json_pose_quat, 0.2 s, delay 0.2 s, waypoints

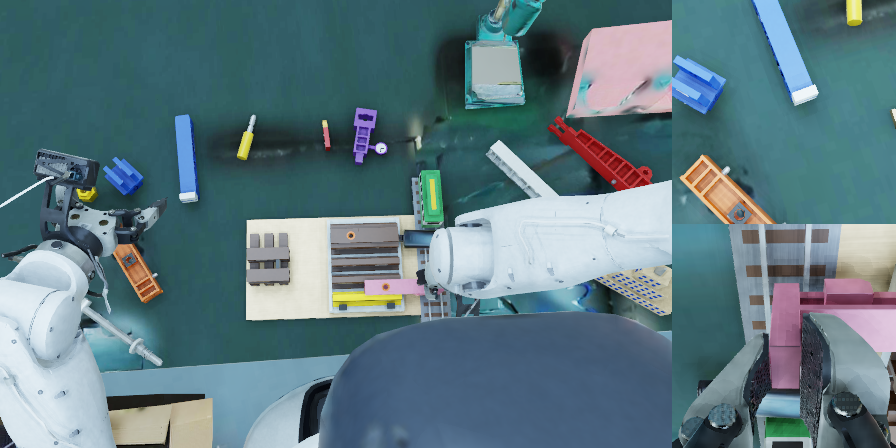R 317 -136 62, 0 0 -100, 4 100 0, 13. L 456 342 246, 79 -22 -58, -27 -96 0, 120. Camera 170 52 1050, 26 -2 -97, -7 -100 0
{"right": {"position": [0.317, -0.136, 0.062], "rotation": [0.001, -0.021, -1.000, -0.002], "gripper": 0.013}, "left": {"position": [0.456, 0.342, 0.246], "rotation": [0.064, 0.879, -0.120, 0.456], "gripper": 0.120}}

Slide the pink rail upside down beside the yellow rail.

{"right": {"position": [0.317, -0.124, 0.062], "rotation": [0.001, -0.022, -1.000, 0.002], "gripper": 0.006}}
